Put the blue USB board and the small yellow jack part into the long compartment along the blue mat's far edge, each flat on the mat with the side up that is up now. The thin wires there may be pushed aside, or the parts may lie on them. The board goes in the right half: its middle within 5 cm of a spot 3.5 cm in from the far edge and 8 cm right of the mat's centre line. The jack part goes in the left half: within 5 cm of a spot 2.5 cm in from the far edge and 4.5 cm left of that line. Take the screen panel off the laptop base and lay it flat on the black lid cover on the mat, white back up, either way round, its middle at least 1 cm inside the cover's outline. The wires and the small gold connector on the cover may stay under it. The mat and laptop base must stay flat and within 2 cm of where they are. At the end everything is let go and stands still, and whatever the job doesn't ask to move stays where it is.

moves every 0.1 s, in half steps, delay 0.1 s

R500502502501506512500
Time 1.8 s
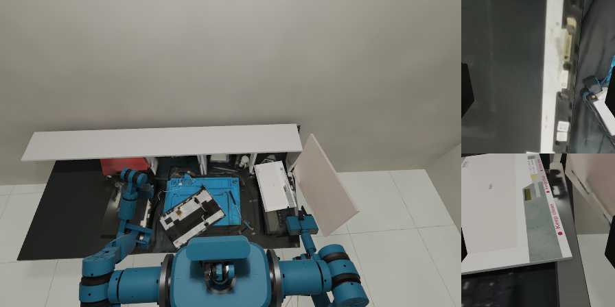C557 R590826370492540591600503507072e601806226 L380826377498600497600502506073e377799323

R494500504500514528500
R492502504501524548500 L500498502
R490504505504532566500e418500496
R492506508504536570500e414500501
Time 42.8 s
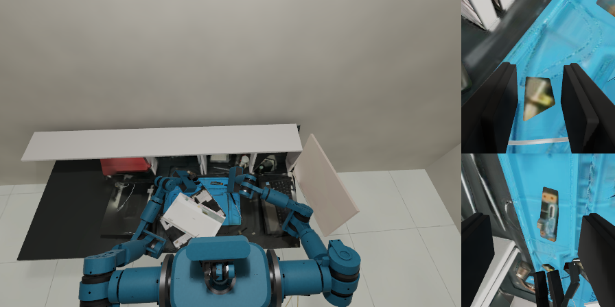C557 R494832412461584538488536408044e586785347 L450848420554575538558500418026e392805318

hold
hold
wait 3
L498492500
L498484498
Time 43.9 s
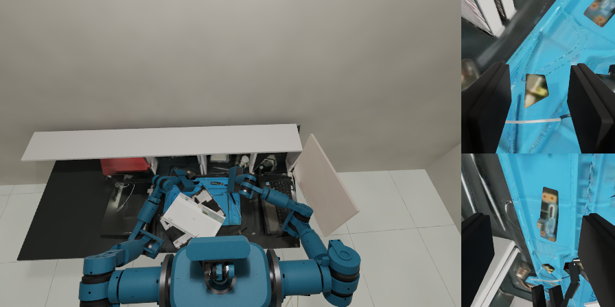C557 R494832412461584538488536408044e586785347 L448841417554575538557500418034e389805318

L479464487500500500507
L486480493
L494490498
hold
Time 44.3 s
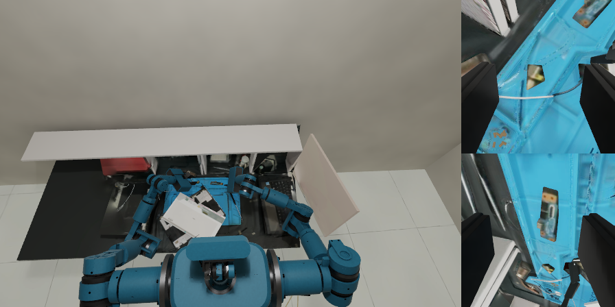C557 R494832412461584538488536408044e586785347 L445835415554575537557500418045e386804318

hold
hold
hold
hold
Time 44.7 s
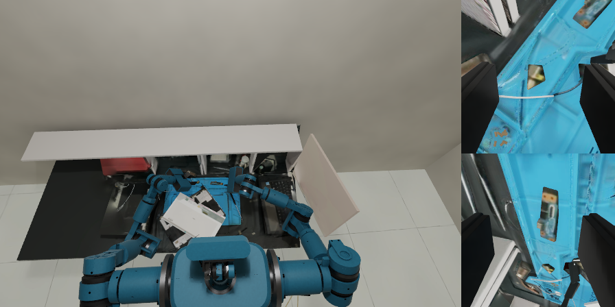C557 R494832412461584538488536408044e586785347 L445834415554575538557500418045e385804318

hold
hold
hold
hold
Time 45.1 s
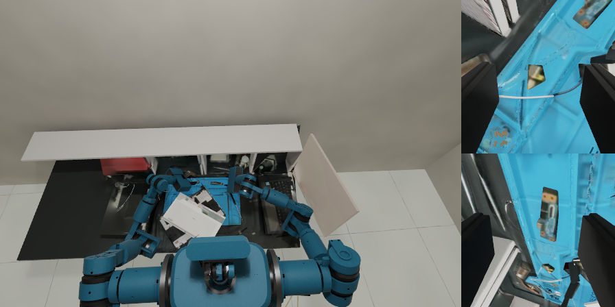C557 R494832412461584538488536408044e586785347 L445834415554575538557500418045e385804318

hold
hold
hold
hold
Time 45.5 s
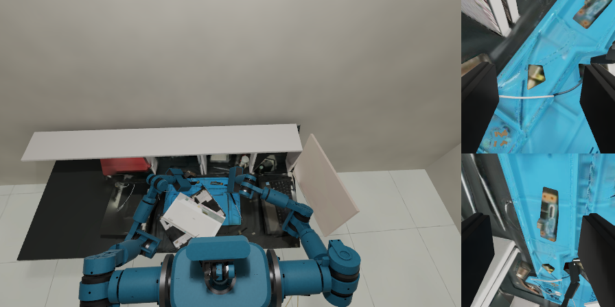C557 R494832412461584538488536408044e586785347 L445834415554575538557500418045e385804318

done
